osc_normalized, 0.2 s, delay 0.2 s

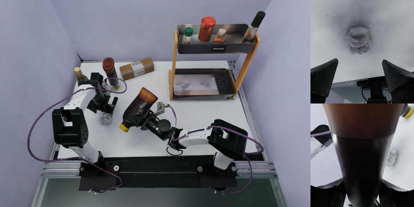R 208 130 189, 65 76 -1, 28 -25 -93, 54. L 292 310 81, 15 -5 -99, -25 -97 1, 95. Camera -161 19 949, 51 0 -86, 0 -100 0

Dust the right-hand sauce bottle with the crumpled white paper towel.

[0.000, 0.000, 0.000, 0.000, 0.000, 0.000, 0.71, 0.001, 0.000, -0.070, 0.005, -0.005, 0.004, -1.00]
